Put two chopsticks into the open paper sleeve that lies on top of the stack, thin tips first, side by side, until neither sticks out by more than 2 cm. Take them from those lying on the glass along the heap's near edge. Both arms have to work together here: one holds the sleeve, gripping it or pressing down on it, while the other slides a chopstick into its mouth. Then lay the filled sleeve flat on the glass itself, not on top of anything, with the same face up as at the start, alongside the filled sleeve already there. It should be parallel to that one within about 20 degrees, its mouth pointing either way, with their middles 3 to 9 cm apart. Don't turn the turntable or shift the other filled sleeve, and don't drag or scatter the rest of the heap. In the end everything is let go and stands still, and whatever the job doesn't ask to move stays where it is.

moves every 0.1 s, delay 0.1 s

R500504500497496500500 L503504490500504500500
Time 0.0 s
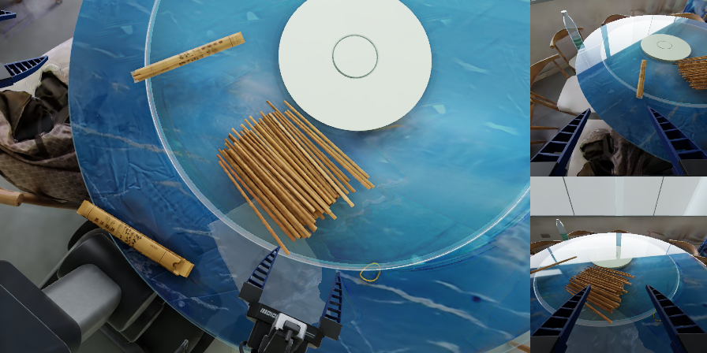C582 R519673242538529588592497461102e433657151 L392677342564558550562499422102e329666251

R499509501495493499500 L507509479500508501500
R500514501491488498489e536488477 L511517464499513501492e476484481
R499518502488485499489e545485476 L514520455500517501492e469479479
R499523501486482498485 L514526447499520503489
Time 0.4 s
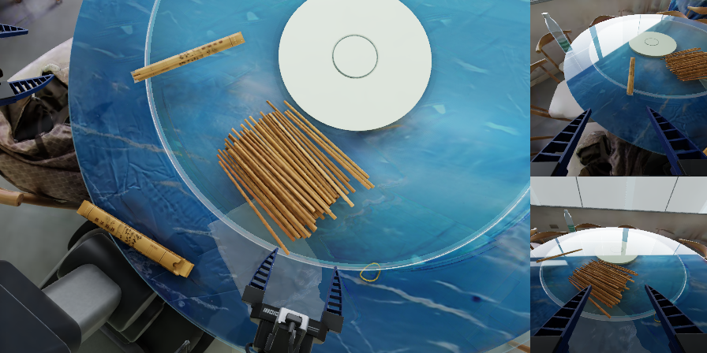C582 R519677242527536589596493474096e442655147 L396681332570558541551500414097e325663247

R498523502486480498490 L516526444499521502493
R500523502486480498486 L517525444499522501490e483484488
R500522503486481498490 L516526444498521502493e483485493
R500522503486481498486 L516527443499521503490
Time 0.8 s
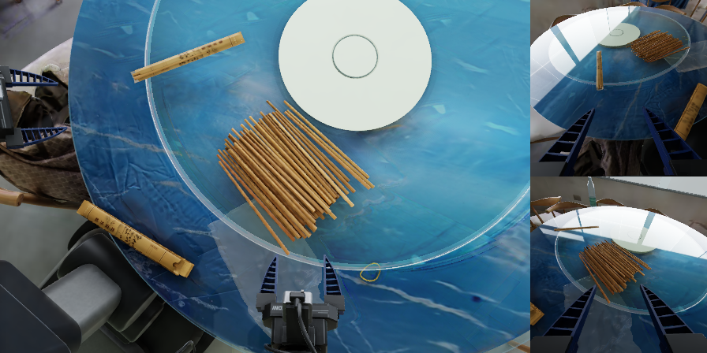C582 R517686243507552585599488499080e460651143 L402689313578559522526501403086e318658240

R499522502486480498490 L517525443499522502493
R500521502486481498486 L516525443499522501490
R500521502485481498491 L516525443499522501493
R500522503485480498486 L516525443499521502490
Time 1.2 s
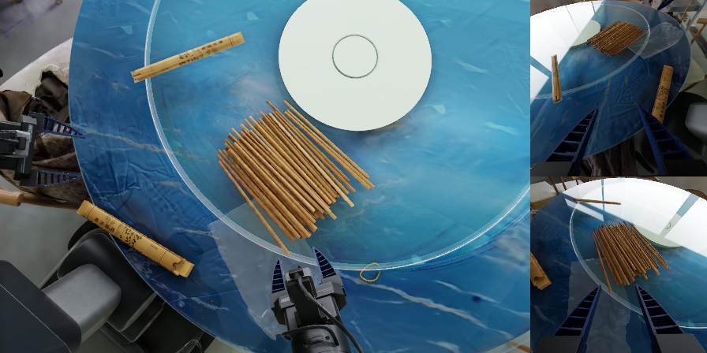C582 R516696243484570570594489533061e480645149 L410701287578562494491502400073e316655239

R500522503486480498490e544477525 L517524444499522502493
R500520503487482498487e540476525 L517522446500521501491e504507514
R501520500487483498492 L516521450500520501494e505508516
R500515501490486499492 L512517460500516501494
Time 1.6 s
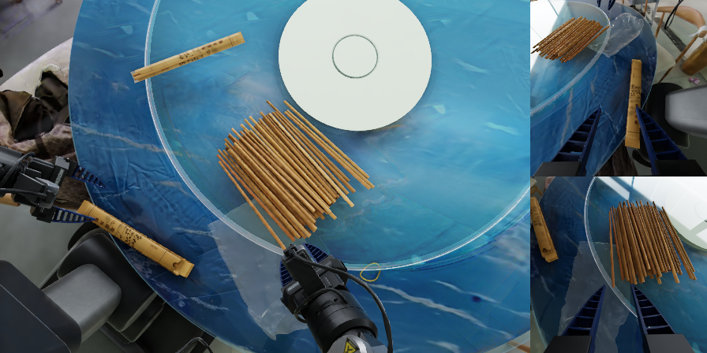C582 R516704244471581551583495556047e495639158 L415710267573563474465501406063e317657242

R501511502492490499495 L510512470500512501500
R502505502496495499500e512488510 L505506484500506501500
R501501502e508489501 L503501495
R502501497
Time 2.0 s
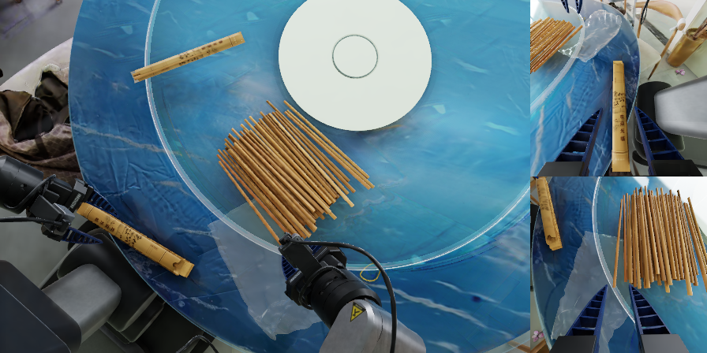C582 R515709244465586537574500568039e502636167 L419715255566565462450500413057e320660245

hold
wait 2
R496507504 L501509500500500499495
R492515508 L501519500500500500495
R489519511 L500522499499499500495
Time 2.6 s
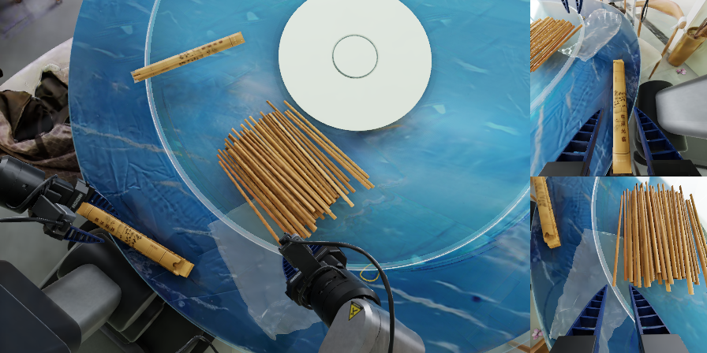C582 R515711245466587536573500568039e502635167 L419717255566564462450500414054e320660245

R489518511500501500500e501502506 L501521500
R493513507e503498503 L500516499
R498509500 L501511500
R501506500 L501505500500500500487
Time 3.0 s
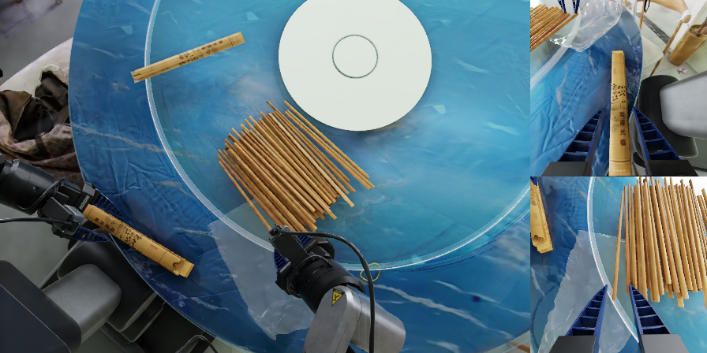C582 R512717248466587537574500567039e502637169 L419725255566564462450500413051e322661245

R500506501 L501501500500500500487
R499504499 L501499500500500500484
R499503495 L501499500500500500490
R500503491e502493495 L501500500500500500486
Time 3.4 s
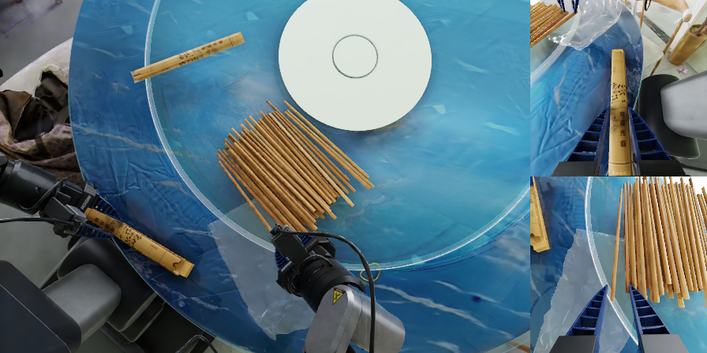C582 R512718248467586538574499567038e502637169 L419726255566564462450499413033e322661245

R500503488e503492493 L500500500500500500491
R501503486 L500500500500500500493e497499504
R501503486 L500500500500500500494e496499504
R501501490 L499500500500500500494
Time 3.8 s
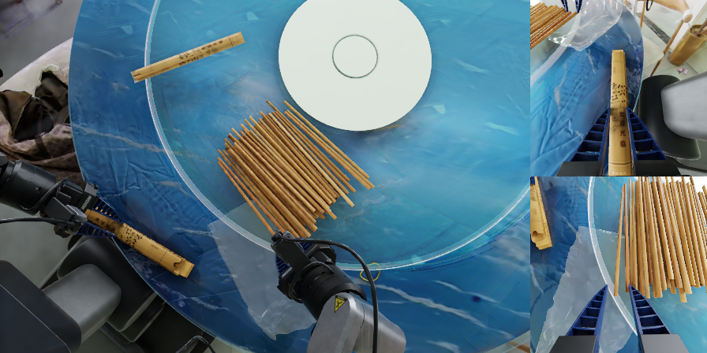C582 R512718245466586538574499567038e502635167 L419726255566564462450500413028e322661245

R500498494 L500500500500500500504
R500497497
R502496499
R504496502
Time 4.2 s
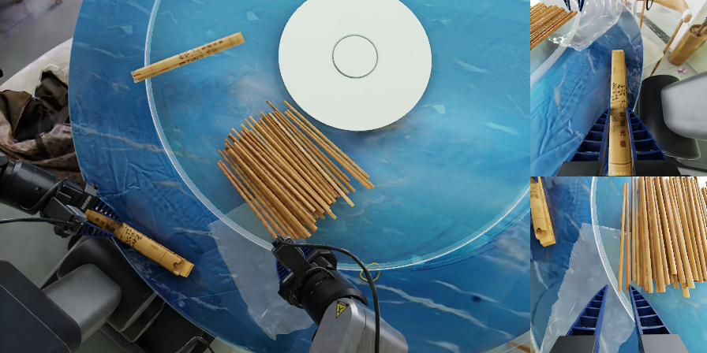C582 R513718243466587537574500567038e502634166 L419726255566564462450500413028e322661246

R506496505
R505498504
R501500502
hold
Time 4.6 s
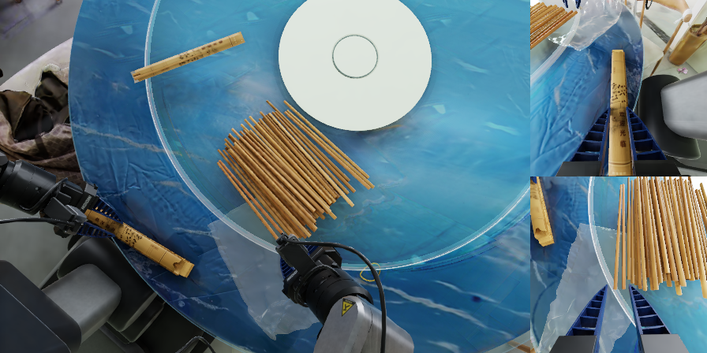C582 R515716244467587537574500567038e503634167 L419726255566564462450500413028e322661246

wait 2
R498503502500501501494 L500489500
R498505504500502501494 L500478501
R499506503 L501476514501501500500
R500506501 L502479527501502500500
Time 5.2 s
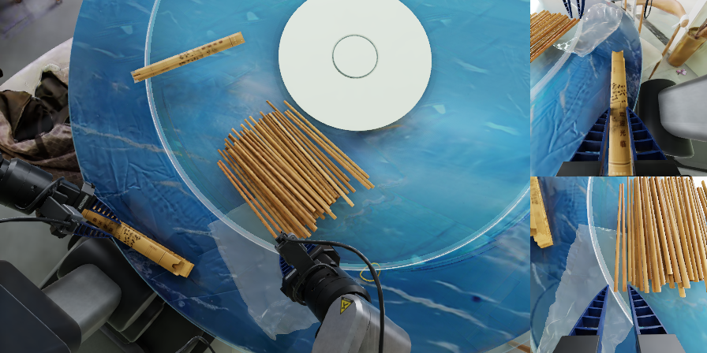C582 R514718245466586537575501566033e503635167 L420720255566564461450499413028e321661248

R501506500 L506486540501503499500
R501505501 L507493545501503500500
R501502501500501499488 L507497549501503500500e509502551
R500501501500500499488 L508496548501503500500e508497553
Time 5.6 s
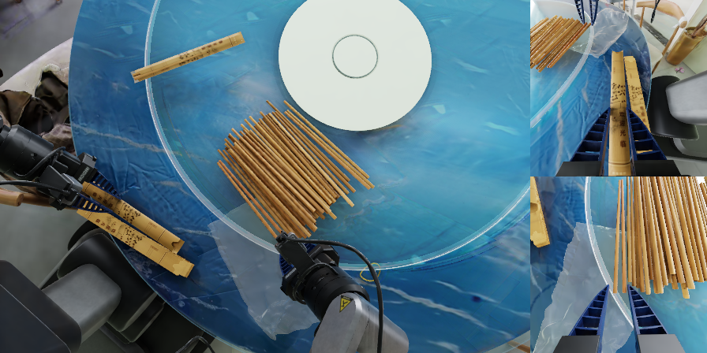C582 R514720245466586537575501566031e502636168 L422715270565564458446499416028e324663261

R500501499500500500472 L506497548502503500500
R501501499500500500478 L507496546501503500500
R500493500500499500489 L507496547501503500500
R500485500500498500489 L508495548501503500500e516487546
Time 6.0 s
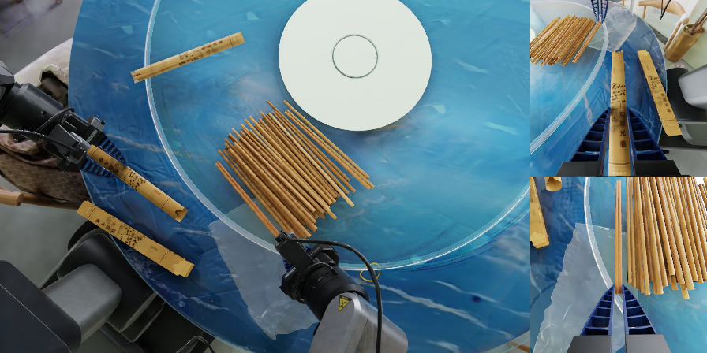C582 R514720245466586537575501566013e503635168 L424714288563564455442499418028e329662279

R498479503500493500489e509486502 L508495547501503500500e516483546
R496479506500489499490e511485508 L507496546501503501500
R496483507500488499490 L507496539500503500500
R496486506501489500490 L507496535
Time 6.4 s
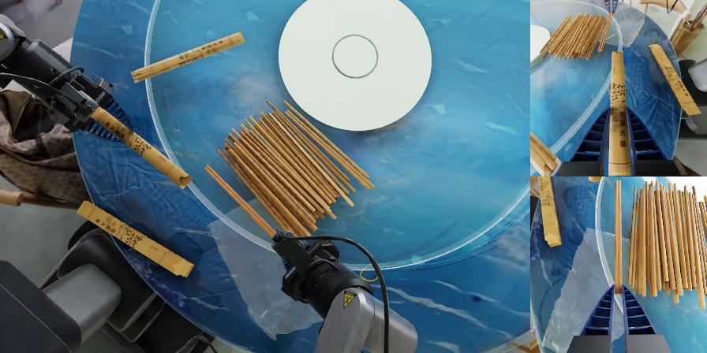C582 R512713246463587533568501574013e505631169 L427712306561564453439500421028e336657295

R499492504501495500490 L504498520e509488519
R500497502 L502498507e501491511
L498502500
hold
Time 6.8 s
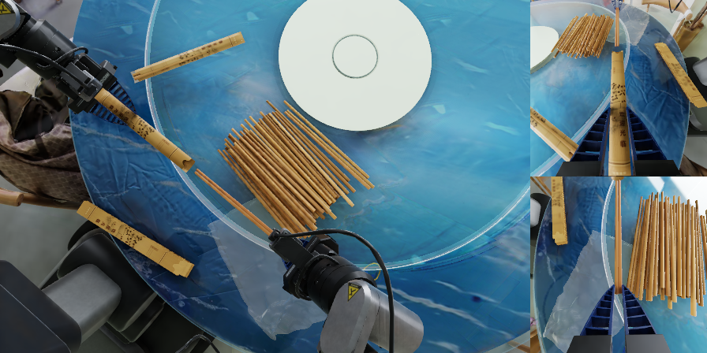C582 R512710247461586531563500578013e506630171 L428711313561564453439500421028e340654301

hold
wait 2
R498499505500499500490
R496498510499497500490
R494500510
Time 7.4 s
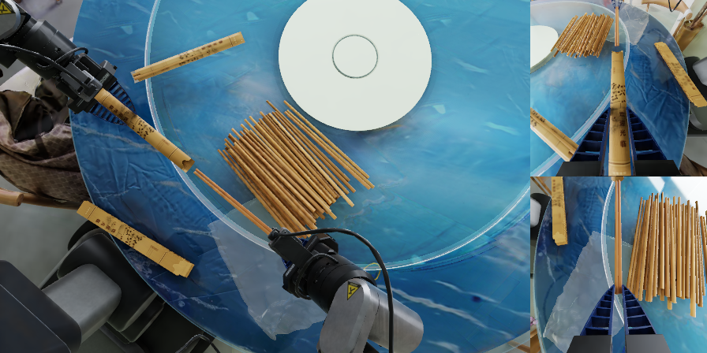C582 R511710248460587531562500579013e507630172 L428712313560564453438500421028e340654301

R495502508e504495504
R495504505e503494501
R496504503
R495504503
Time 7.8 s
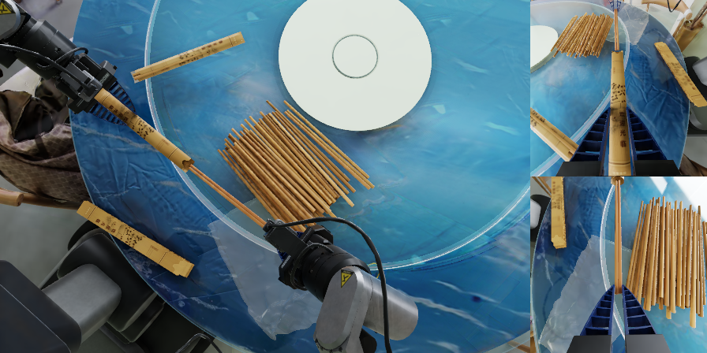C582 R509711251460587530561501579013e508630175 L428712313560564453438500421028e340654301

R494503504
R492502506
R491501508
R487500510e502496503
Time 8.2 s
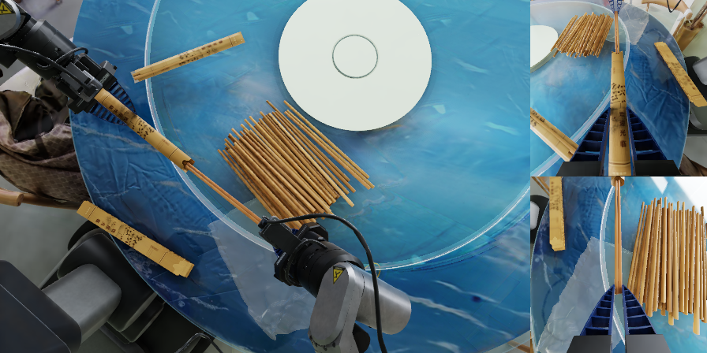C582 R507712252460587529561501579013e508630175 L428712313560564453438500421028e340654301

R484499512e503496503
R481499514
R478500518
R472500522
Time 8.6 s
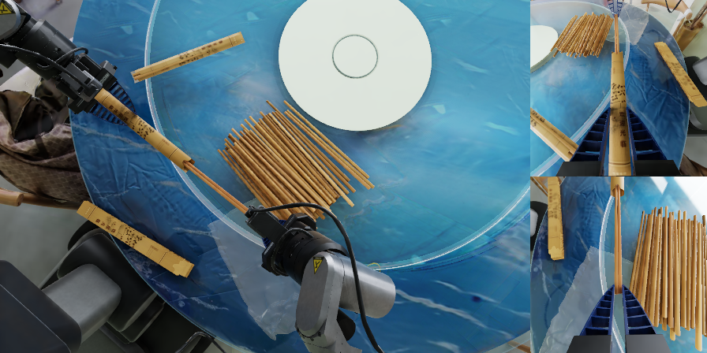C582 R501712257460587529561501579013e508630177 L428712313560564453438500421028e340654301

R470499523
R469499524
R469499525501499499490
R468499525
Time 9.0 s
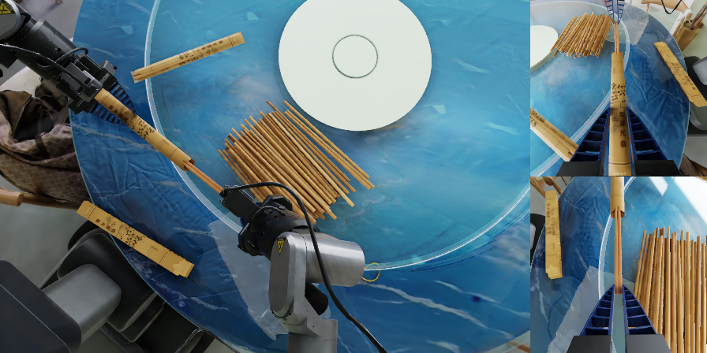C582 R490712266461587530562501579013e507633183 L428712313560564453438500421028e340654301

R468499524
R469499524
R469499524
R468499524
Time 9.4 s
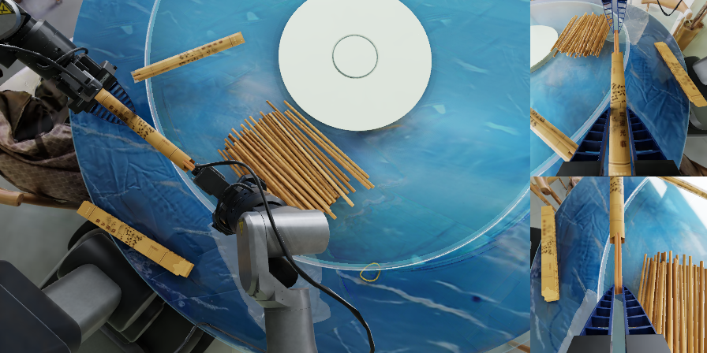C582 R478712275461587530562500579013e505637190 L428712313560564453438500421028e340654301

R468499523
R471499522500499500490
R473499520
R485499512
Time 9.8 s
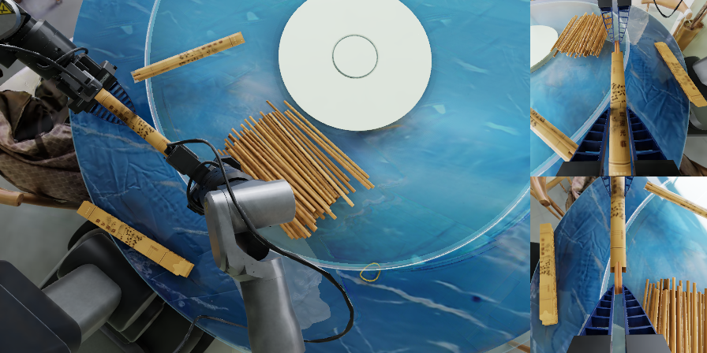C582 R466712284461587530561500579013e503640199 L428712313560564453438500421028e340654301

R495500504
hold
hold
hold
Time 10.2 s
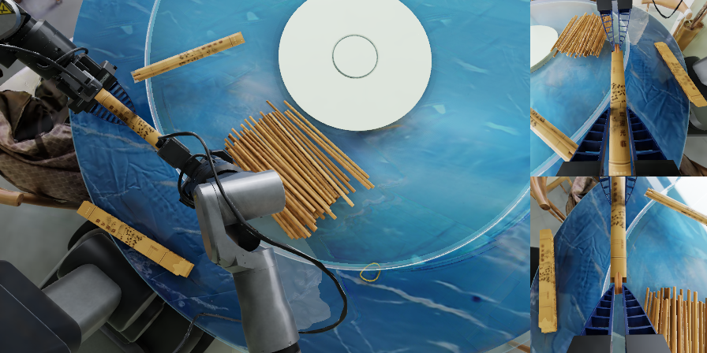C582 R464712286461587530561500579013e502641202 L428712313560564453438500421028e340654301

R500500500499500499514
R499500500499500499511
R499500501500499500508
hold
hold
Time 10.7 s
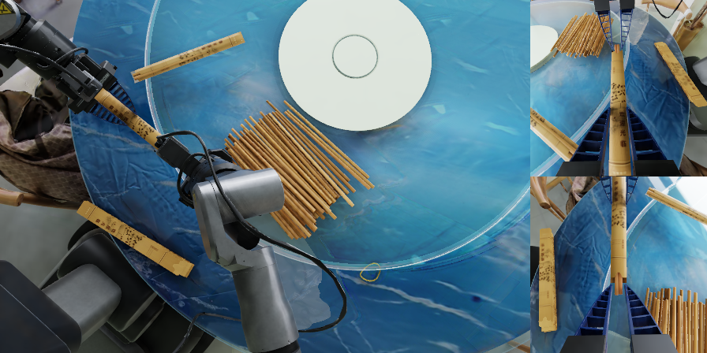C582 R464712286461588529560500580023e502641202 L428712313560564453438500421028e340654301

hold
R502500498497500496500
R504500497494501492500
R504498496492500489500
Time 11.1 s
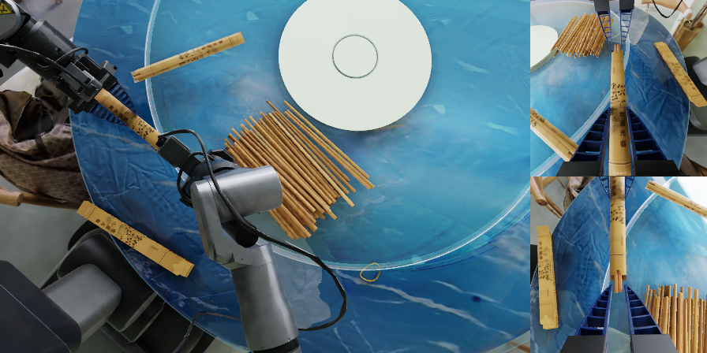C582 R465712285465590526562501579023e502640204 L428712313560564453438500421028e340654301

R505498495491499487500
R505498496492499488500e503480526
R504498497493499491500e504477525
R505499498496499494485
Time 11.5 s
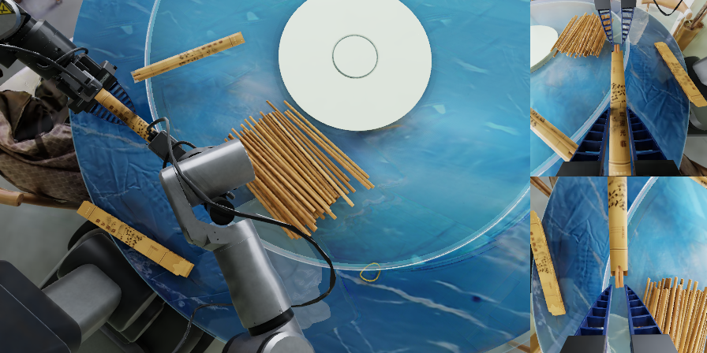C582 R466712283480597515562500578023e502636212 L428712313560564453438500421028e340654301

R503500500498499497485
R496500503499500500492
R492500507e501487512
R490500507e501485514
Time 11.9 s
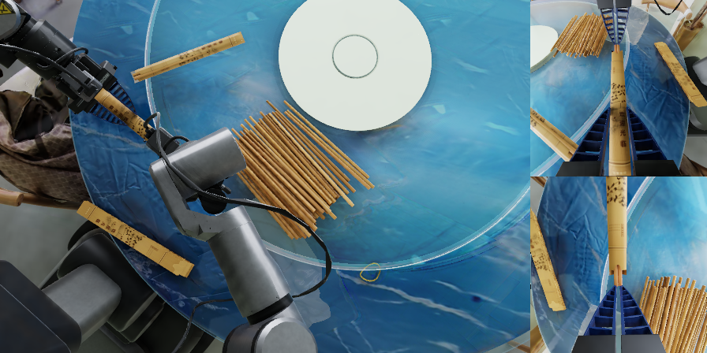C582 R466712284483598513562501578006e502632217 L428712313560564453438500421028e340654301

R495500507
R493500507
R490500508
R495500505e498493508
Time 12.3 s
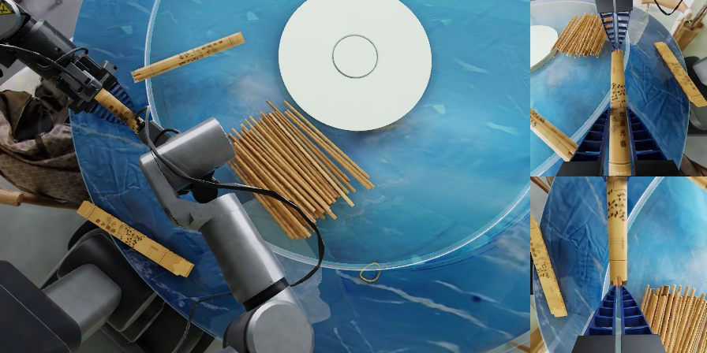C582 R462711287483598513562501578006e501629221 L428712313560564453438500421028e340654301

Re501493504
R503500500
R502501499
R502501499
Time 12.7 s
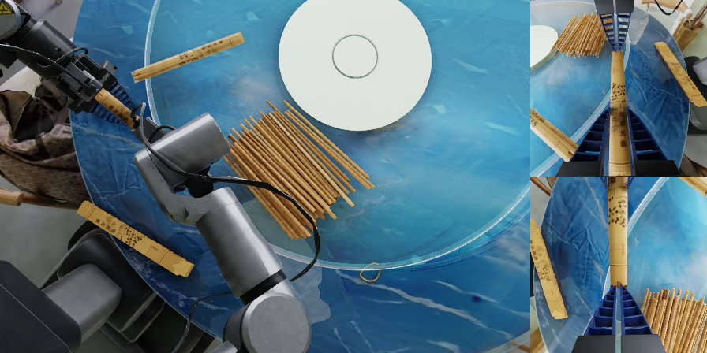C582 R461711288483598513562501579006e501628223 L428712313560564453438500421028e340654301

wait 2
L500500500500501500490
R513497490
R525495480501501500500 L500499500500500500504
R533489475504504503521 L500500499
R532483473505506506521 Le495491507
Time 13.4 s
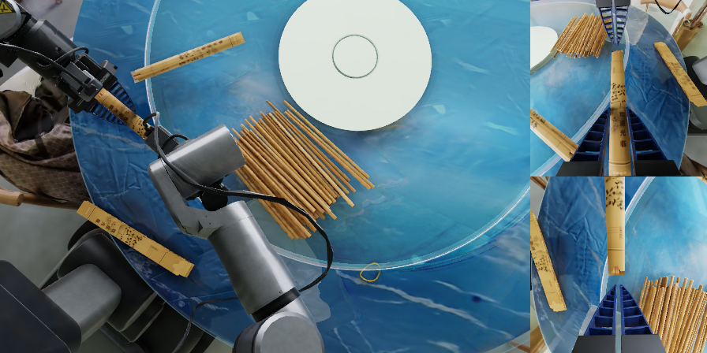C582 R468710283483597514563500578009e505625216 L428712313560564452438500422028e340653302

R535481473506507506533 L505500505500494500490e492492505
R533481474507507506521 L510500511501488501490
R532481473506508506531 L520498515500481500504
R533481473506508505521 L524498519500476500500
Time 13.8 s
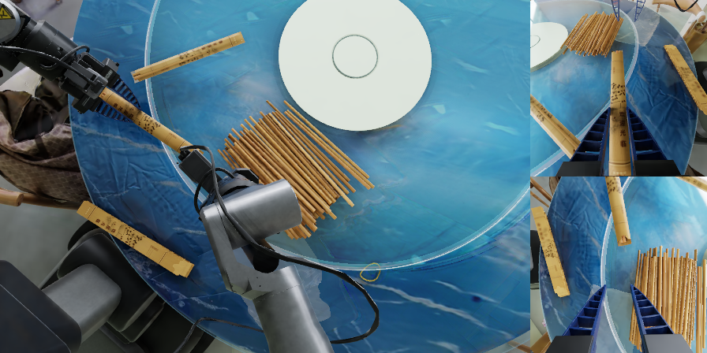C582 R480703274476594524569499572044e513620197 L431711315564564458445500416028e338652302

R533481474506508505532 L527497519500474499500
R533482473506508506521 L528497518500474499490
R531483476505507505527 L528497518500474499490
R530486478504507504517 L529497517500475499504
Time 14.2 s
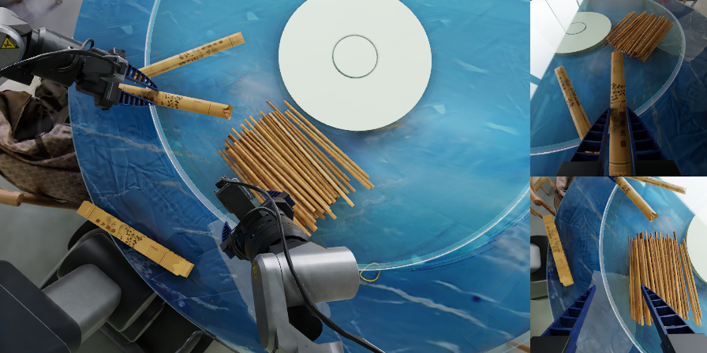C582 R493694263470589536577500564087e514610177 L443711326575565489485500401028e337656297

R517492488503504502510 L529497516500475499500
R507499494 L530496516500475499500
L529500513500477498490
L526504513501480498504e536522472
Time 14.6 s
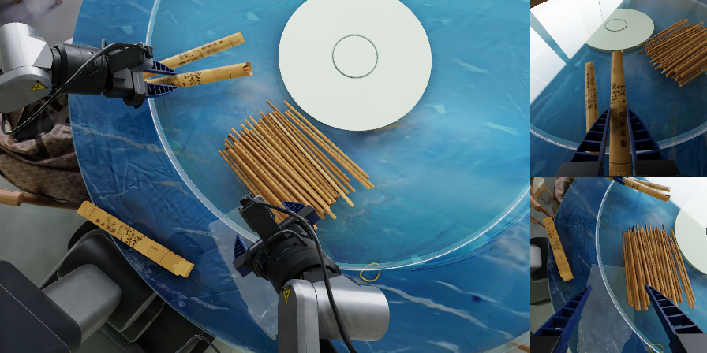C582 R500692259470587540580500560100e513605170 L453711335573566518524500403028e344662291

L516514506500489499500
L508520499499497499500
L502518499500500499490
L503513497
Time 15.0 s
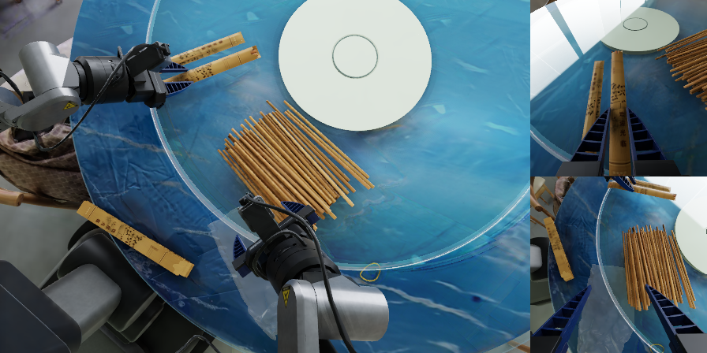C582 R499692259470587540580500560100e513605170 L458717338570565529538500408028e353668284

L502507496500501499504
L502503496
L503500496
L503500496499501499490
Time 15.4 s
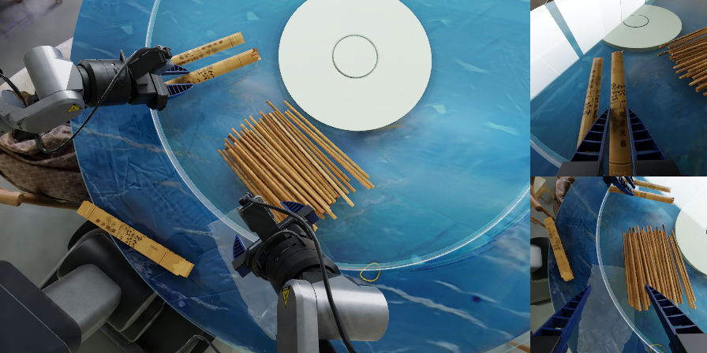C582 R499692259470587540580500560100e513605170 L458719339570565530538501408028e353668284

L502500496
L502500497500501500504
hold
hold
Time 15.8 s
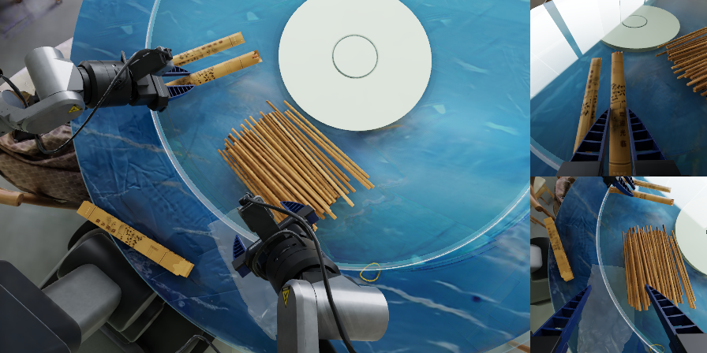C582 R499692259470587540580500560100e513605170 L459719338571564529538500407028e353668284

L500500499500500500514
L500500500500500500511
L500500500500500500506
hold
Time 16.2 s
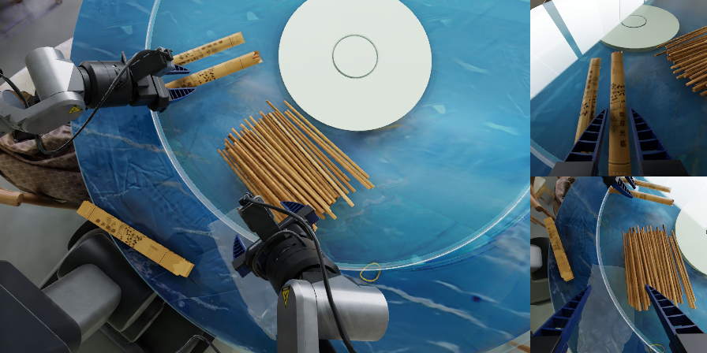C582 R499692259470587540580500560100e513605170 L459719337571564529537500407039e353668284

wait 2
L499489500
L498477499
L489469497500500499516
L479469494500500499516
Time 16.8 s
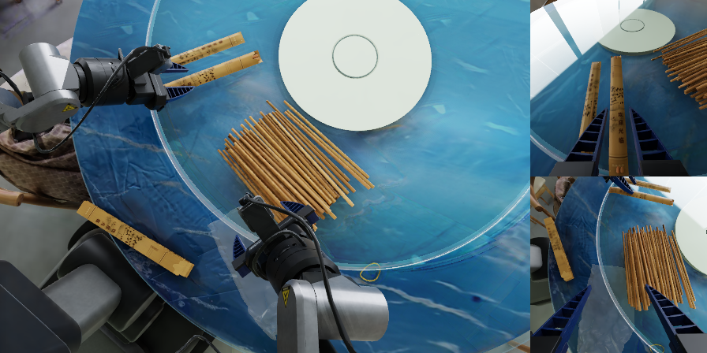C582 R499692259470587540580500560100e513605170 L458713336571565528537500407041e351667284

L472472492500499500526
L471472491500499500518
L471472490500500500527
L471472491501500500518
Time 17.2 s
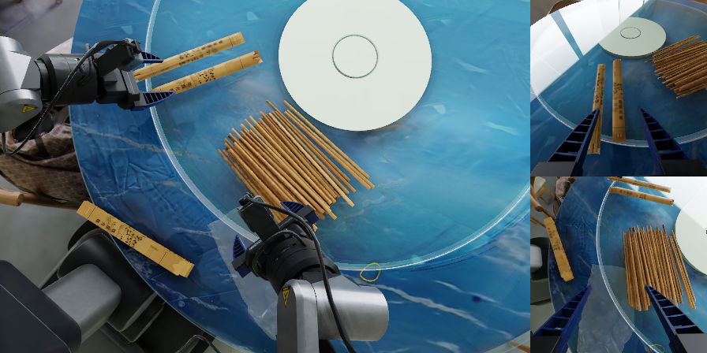C582 R499692259470587540580500560100e513605170 L449703333571564528537499407069e342666283

L474475492501500500522
L477478492500499500514
L487488496500499500508e491498494
L495496500
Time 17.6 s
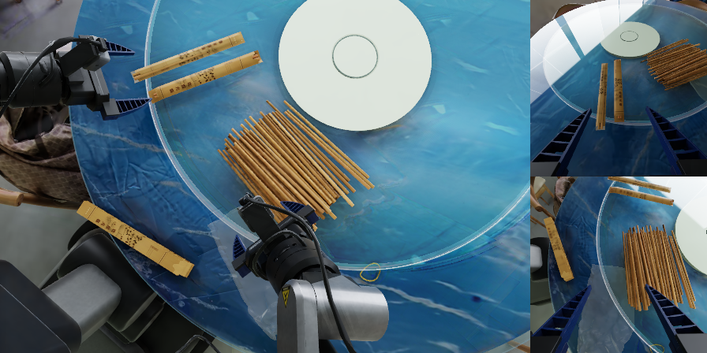C582 R499692259470587540580500560100e513605170 L438692329571564528537500407099e333663281

hold
hold
hold
hold
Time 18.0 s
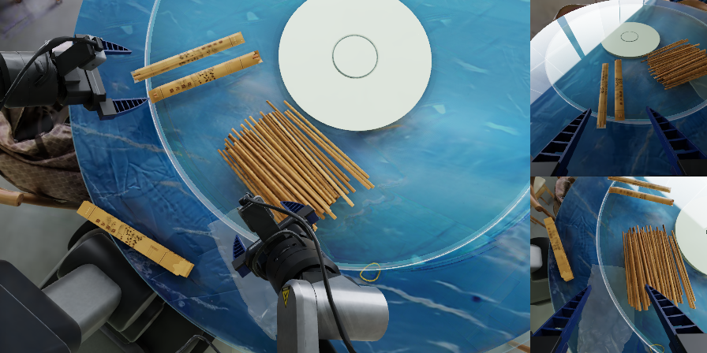C582 R499692259470587540580500560100e513605170 L438692329571564529537500407100e332663280

hold
hold
hold
hold
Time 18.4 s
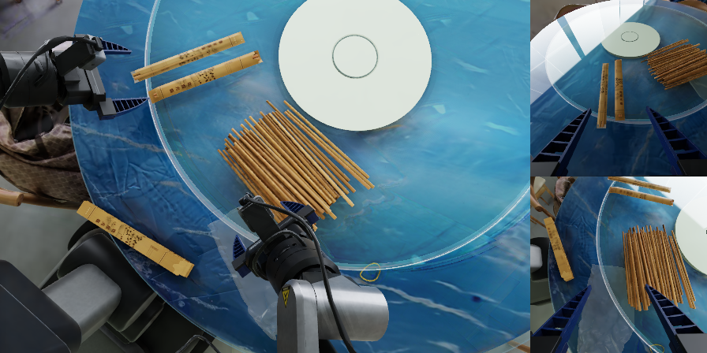C582 R499692259470587540580500560100e513605170 L438692329571564529538500407100e332663280

hold
hold
hold
hold
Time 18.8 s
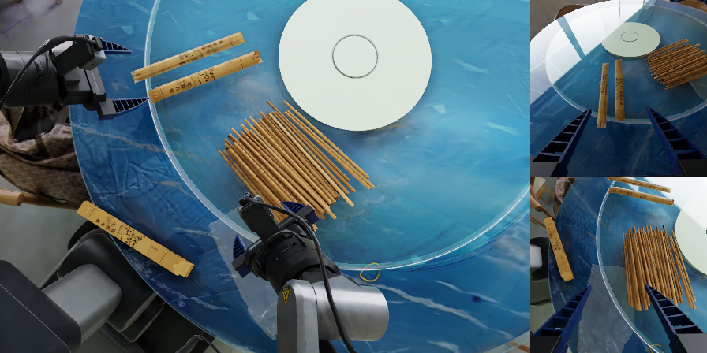C582 R499692259470587540580500560100e513605170 L438692329571564529538500407100e332663280

hold
hold
hold
hold
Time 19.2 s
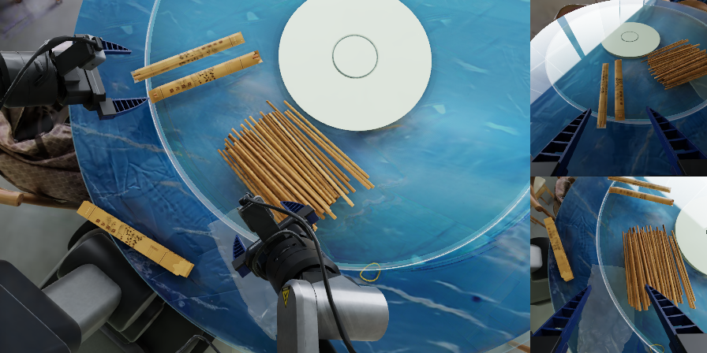C582 R499692259470587540580500560100e513605170 L438692329571564529538500407100e332663280

done
